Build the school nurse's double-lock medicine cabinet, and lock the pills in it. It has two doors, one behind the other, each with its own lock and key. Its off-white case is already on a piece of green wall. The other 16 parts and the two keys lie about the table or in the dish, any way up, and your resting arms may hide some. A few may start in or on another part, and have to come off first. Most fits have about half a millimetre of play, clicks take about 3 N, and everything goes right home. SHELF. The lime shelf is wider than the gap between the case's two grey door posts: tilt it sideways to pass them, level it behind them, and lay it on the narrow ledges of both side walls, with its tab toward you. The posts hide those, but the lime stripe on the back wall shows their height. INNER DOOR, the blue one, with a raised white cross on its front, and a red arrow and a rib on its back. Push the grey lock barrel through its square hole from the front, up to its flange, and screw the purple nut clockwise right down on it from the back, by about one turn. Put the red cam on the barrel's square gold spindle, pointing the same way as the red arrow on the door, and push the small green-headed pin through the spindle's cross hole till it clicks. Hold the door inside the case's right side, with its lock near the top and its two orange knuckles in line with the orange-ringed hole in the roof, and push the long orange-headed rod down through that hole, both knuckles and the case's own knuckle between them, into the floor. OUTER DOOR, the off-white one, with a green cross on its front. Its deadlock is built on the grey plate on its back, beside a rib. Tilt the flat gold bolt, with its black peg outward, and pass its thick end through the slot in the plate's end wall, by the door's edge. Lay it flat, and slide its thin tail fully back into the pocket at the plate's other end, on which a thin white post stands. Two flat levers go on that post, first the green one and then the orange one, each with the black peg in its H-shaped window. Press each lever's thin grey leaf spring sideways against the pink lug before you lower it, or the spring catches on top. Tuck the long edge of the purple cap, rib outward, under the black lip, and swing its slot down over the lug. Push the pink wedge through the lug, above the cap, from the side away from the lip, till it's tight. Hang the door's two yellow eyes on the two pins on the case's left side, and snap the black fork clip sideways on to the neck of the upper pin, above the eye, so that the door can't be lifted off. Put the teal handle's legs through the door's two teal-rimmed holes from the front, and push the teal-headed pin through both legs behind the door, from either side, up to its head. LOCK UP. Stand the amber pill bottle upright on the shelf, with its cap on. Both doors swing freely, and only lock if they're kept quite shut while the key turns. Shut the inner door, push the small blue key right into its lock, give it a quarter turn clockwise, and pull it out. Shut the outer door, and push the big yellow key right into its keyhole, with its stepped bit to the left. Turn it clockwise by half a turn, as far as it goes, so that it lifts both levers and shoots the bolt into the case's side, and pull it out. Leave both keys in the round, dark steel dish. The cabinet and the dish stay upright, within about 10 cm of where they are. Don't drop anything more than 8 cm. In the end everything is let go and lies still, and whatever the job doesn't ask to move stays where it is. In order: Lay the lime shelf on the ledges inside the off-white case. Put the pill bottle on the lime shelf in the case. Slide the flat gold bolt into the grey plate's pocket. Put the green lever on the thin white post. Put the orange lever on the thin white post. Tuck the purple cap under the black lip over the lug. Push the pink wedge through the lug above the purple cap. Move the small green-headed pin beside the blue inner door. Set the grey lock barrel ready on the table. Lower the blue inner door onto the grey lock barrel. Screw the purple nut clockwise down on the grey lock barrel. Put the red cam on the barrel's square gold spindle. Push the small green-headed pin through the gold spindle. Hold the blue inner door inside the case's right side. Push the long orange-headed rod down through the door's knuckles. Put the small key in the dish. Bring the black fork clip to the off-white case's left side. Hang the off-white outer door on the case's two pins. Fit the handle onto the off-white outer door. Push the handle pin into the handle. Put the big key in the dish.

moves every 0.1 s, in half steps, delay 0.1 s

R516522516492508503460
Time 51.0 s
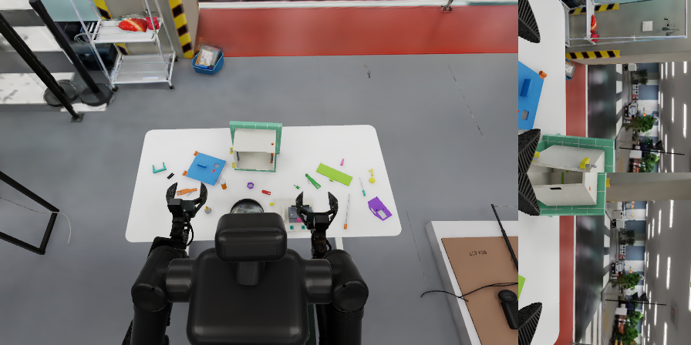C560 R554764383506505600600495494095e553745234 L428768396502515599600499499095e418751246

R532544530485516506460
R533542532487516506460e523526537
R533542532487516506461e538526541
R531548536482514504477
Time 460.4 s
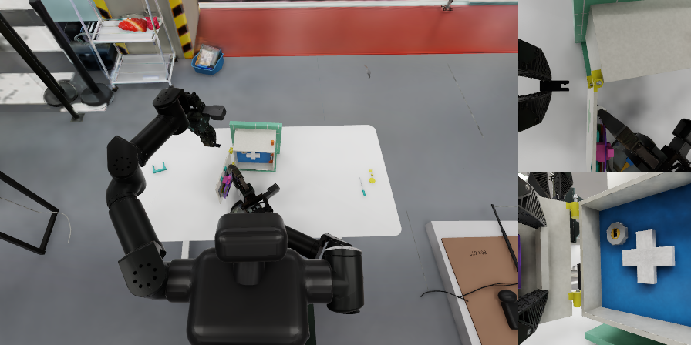C560 R466783417447501585500600499070e561756309 L452759430525597494477500403013e407687352

L525512494
L520508495
L516508498
L516508498
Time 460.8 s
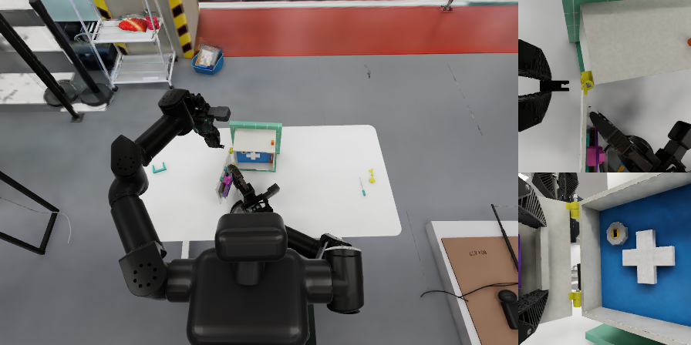C560 R466783417447501585500600499070e561756309 L456760429525597494477499403013e409687353

L514508496
L514506496
L512506496
L508504497
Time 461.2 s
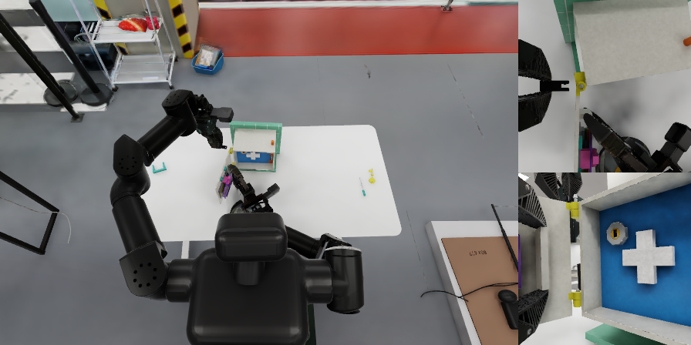C560 R466783417447501585500600499070e561756309 L458761429525597494477499403013e410687353

L502504498
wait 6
L504504499
L508508499498500498490
L512510498
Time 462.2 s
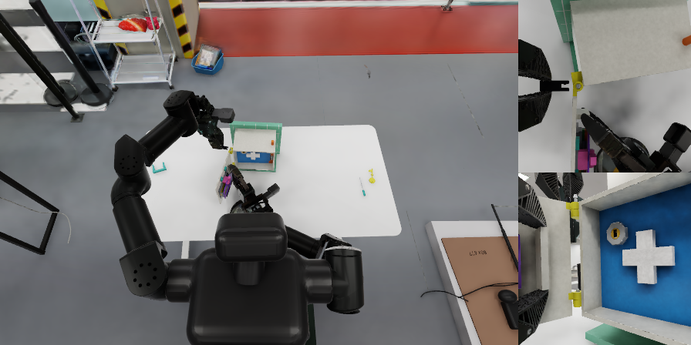C560 R466783417447501585500600499070e561756309 L459762429526596493477499403013e410688353

L506506499
hold
hold
hold
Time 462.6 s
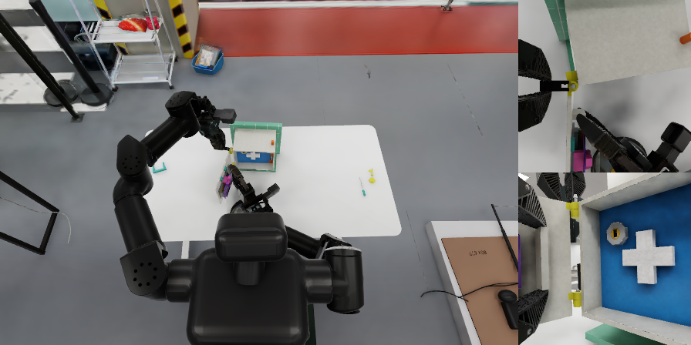C560 R466783417447501585500600499070e561756309 L461763429526596492477498403013e412688354

L504500499
L512500498
L516500496
L518500496
L514500496
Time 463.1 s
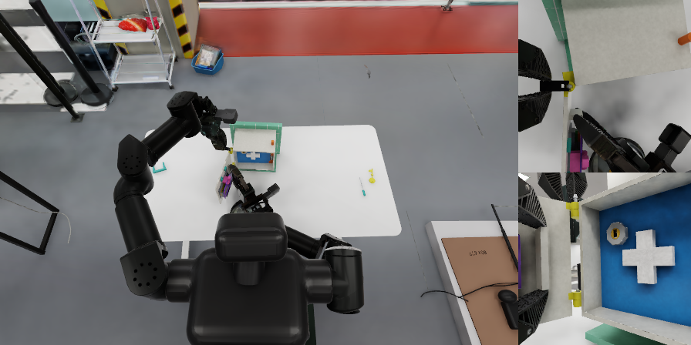C560 R466783417447501585500600499070e561756309 L462763428526596492478498402013e412688354

L518500496
L523500495
L523500495
L523500495
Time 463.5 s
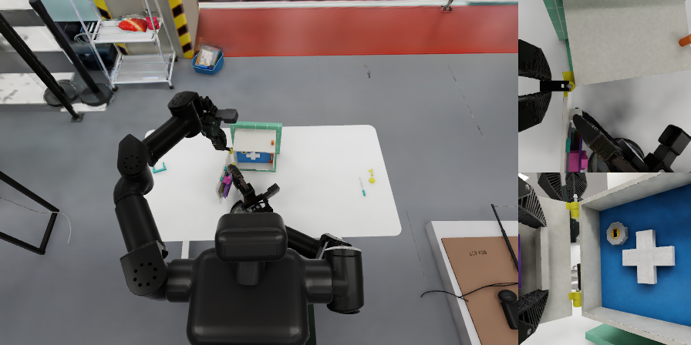C560 R466783417447501585500600499070e561756309 L462763428525596493479498402013e412688354

L523500495499506496490
L523500495499506496490
L523500495
L523500495
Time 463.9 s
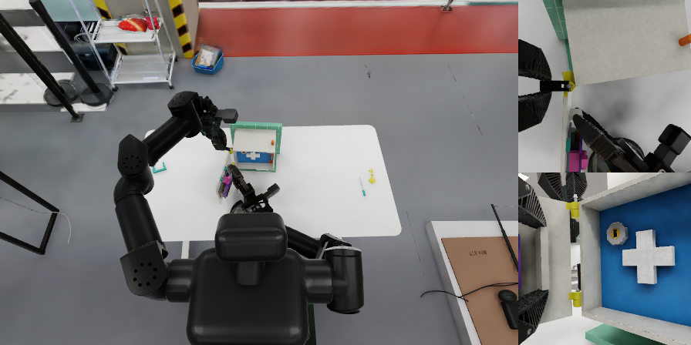C560 R466783417447501585500600499070e561756309 L462763428525596492479498402013e412688354

L523500495
L523500495
L523498495
L523498495
L523500495
L522498495
L522498495
L508498499
L508498499
